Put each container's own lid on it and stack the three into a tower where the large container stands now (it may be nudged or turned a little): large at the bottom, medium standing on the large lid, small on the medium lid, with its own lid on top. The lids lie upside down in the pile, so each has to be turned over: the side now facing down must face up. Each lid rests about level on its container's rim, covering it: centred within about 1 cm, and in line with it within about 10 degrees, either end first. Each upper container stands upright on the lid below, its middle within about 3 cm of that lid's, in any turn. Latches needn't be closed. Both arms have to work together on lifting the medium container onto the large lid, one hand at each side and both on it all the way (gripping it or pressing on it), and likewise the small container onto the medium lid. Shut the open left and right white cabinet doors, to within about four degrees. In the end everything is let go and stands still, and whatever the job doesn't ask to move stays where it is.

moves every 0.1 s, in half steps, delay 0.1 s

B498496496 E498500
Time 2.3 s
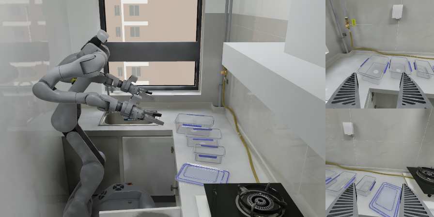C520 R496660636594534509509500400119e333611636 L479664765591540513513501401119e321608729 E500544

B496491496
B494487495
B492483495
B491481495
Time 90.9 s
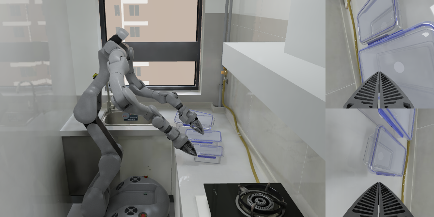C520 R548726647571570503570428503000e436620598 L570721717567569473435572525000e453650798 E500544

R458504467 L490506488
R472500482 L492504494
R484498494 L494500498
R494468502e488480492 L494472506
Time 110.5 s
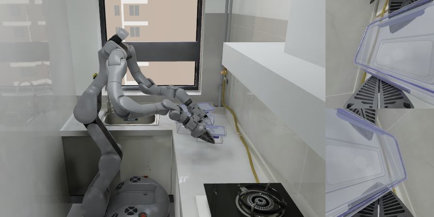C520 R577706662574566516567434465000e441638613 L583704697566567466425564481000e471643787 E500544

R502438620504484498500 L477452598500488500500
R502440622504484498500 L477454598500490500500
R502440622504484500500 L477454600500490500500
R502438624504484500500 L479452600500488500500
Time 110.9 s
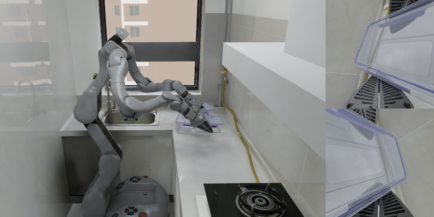C520 R577698680572566522569434471000e447640616 L580695715568567472427564475000e466643798 E500544

R502436624504484498500 L479454600500488500500
R502438624504484498500 L477458600500488500500
R500442624502484498500 L475462600500488500500
R500450626502484498500e557508557 L475470600500488500500e453492545
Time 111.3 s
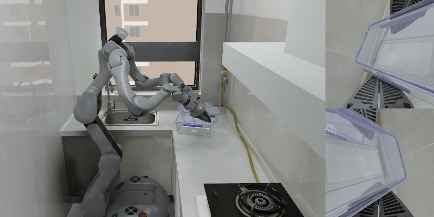C520 R577689701570566529572434477000e458641623 L577685736571567478430564468000e460641810 E500544

R500456628504484500500e553508563 L475478600502488502500e449492543
R496474630504482502500 L473492600502488502500
R496478630502482500500 L473496600500488502500
R494486630502482500500 L471506600500490502500
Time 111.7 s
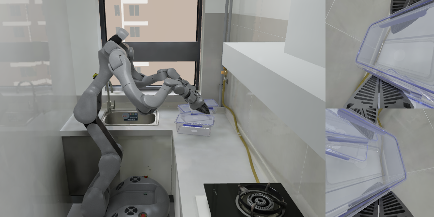C520 R578683723567566536574434484000e468642635 L574680759573567486434564461000e450639819 E500544

R494490632502482500500 L471510600500490500500
R494494632502482498500 L471514602500488502500
R494492634502482498500 L469518602500488502500
R494492626502484500500 L473514594502490502500
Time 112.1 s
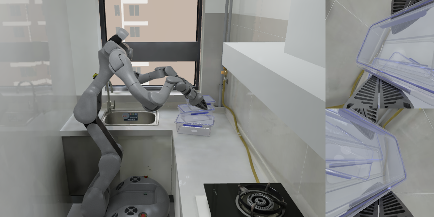C520 R577684746562566542575435491000e475642648 L570680781574566493438564454000e438636826 E500544

R496492618502484500500 L473516586502490502500
R495492598502486498500e511496562 L479514568500492502500
R493492582502488498500e505496552 L479516552498494502500
R493496558502492500500 L486514530
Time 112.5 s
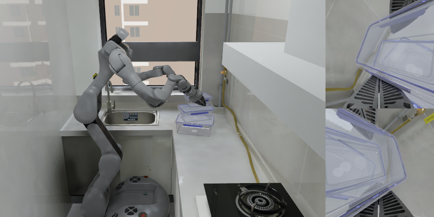C520 R577684765559565547575434497000e479640660 L567680799575566499442565450000e428635828 E500544

R493496542502494500500 L488512514
R496494524 L492510500
R496494516 L494508490
R496494512 L496506488
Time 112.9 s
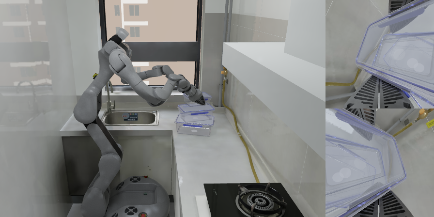C520 R577684770558565549576435498000e479640664 L565681804575566500443565449000e424634829 E500544

R496494512 L496504488
R498494512 L496504488
R498494512 L496504488
R496494512 L496504488
R496494512 L496504488
R496492512 L496504488
R496492512 L496504488
R496494512 L496504488
R496494512 L496504488
R496494512 L496504488
R496496512 L496508488
R496498512 L494510488
R494508510 L494518486
R492516510 L492526486
R490524510 L492530484
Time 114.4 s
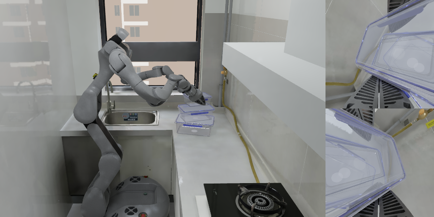C520 R577684771558565549575434498000e479640664 L565683804575566501443565449000e424635828 E500544

R490524508 L492530484
R492520510 L494526486
R492518510 L494522486
R496510500 L492516496
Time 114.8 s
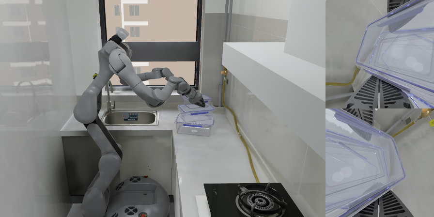C520 R577688770558565549575434498000e477642664 L565687804575566500443565449000e422636827 E500544

R498504492 L488510504
R508496468500498500514 L480502528500500502514
R515494448500498500508 L473498550502500502508
R497490438500492500529 L451494537500508502529
